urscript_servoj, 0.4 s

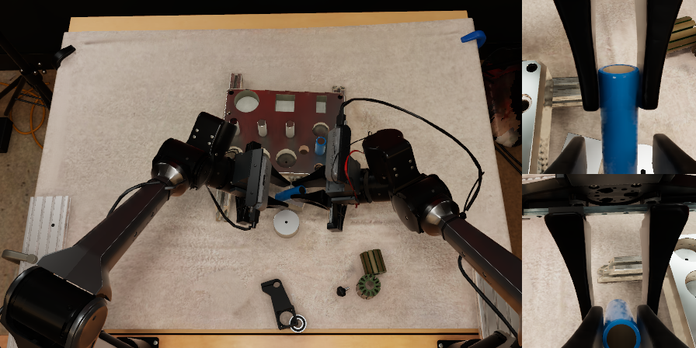R joints 28 82 -42 8 -48 -42, 275 -9 147, 10 88 -46, 99 -11 0, 18. L joints -25 94 -57 37 46 55, 278 23 124, -8 -76 -64, -99 10 1, 34. Camera -22 7 992, 36 6 -93, 1 -100 -6
servoj([0.4850, 1.4356, -0.7347, 0.1314, -0.8367, -0.7311]) # right
rq_move(209) # right
servoj([-0.4440, 1.6377, -0.9880, 0.6539, 0.8054, 0.9672]) # left
rq_move(167) # left

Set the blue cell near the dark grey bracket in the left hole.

servoj([0.4538, 1.4134, -0.8091, 0.2974, -0.8302, -0.7815]) # right
rq_move(255) # right
servoj([-0.3122, 1.5731, -1.0657, 0.9311, 0.8403, 1.1562]) # left
rq_move(164) # left
